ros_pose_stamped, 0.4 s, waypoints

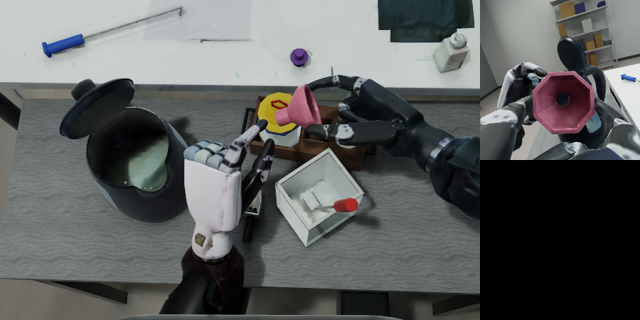R 443 -25 157, -12 99 9, 96 13 -26, 56, tips -1 90 170, -4 165 181, -10 98 117, -31 99 119, -48 100 120. L 408 32 151, 83 -55 -4, 18 19 97, 38, tips -8 109 158, -6 170 167, 8 110 110, 33 113 109, 41 115 111. Camera 148 -3 849, 31 9 -95, 5 -100 -8
right_pose: {position: {x: 0.4426, y: -0.0252, z: 0.1565}, orientation: {x: -0.512, y: -0.441, z: -0.413, w: 0.610}}
right_gripper: {position: 0.0561}
right_thumb: {thumb_x: -0.0007, thumb_y: 0.0904, thumb_z: 0.1699}
right_index: {index_x: -0.0044, index_y: 0.1652, index_z: 0.1813}
right_middle: {middle_x: -0.0097, middle_y: 0.0979, middle_z: 0.1171}
right_ring: {ring_x: -0.0307, ring_y: 0.0991, ring_z: 0.1191}
right_little: {little_x: -0.0478, little_y: 0.1004, little_z: 0.1204}
left_pose: {position: {x: 0.4078, y: 0.0321, z: 0.1506}, orientation: {x: 0.587, y: 0.420, z: 0.246, w: 0.647}}
left_gripper: {position: 0.0381}
left_thumb: {thumb_x: -0.0075, thumb_y: 0.1089, thumb_z: 0.1585}
left_index: {index_x: -0.0064, index_y: 0.1704, index_z: 0.1674}
left_middle: {middle_x: 0.0078, middle_y: 0.1097, middle_z: 0.1099}
left_ring: {ring_x: 0.0326, ring_y: 0.1127, ring_z: 0.1093}
left_little: {little_x: 0.0413, little_y: 0.1146, little_z: 0.1111}

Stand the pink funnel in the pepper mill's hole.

right_pose: {position: {x: 0.4574, y: -0.0489, z: 0.1411}, orientation: {x: -0.534, y: -0.606, z: -0.330, w: 0.489}}
right_gripper: {position: 0.0112}
right_thumb: {thumb_x: -0.0007, thumb_y: 0.0902, thumb_z: 0.1699}
right_index: {index_x: -0.0045, index_y: 0.1655, index_z: 0.1813}
left_pose: {position: {x: 0.3770, y: 0.0488, z: 0.1358}, orientation: {x: 0.742, y: 0.315, z: 0.288, w: 0.517}}
left_gripper: {position: 0.0438}
left_thumb: {thumb_x: -0.0075, thumb_y: 0.1096, thumb_z: 0.1583}
left_index: {index_x: -0.0064, index_y: 0.1701, index_z: 0.1674}
left_middle: {middle_x: 0.0078, middle_y: 0.1097, middle_z: 0.1098}
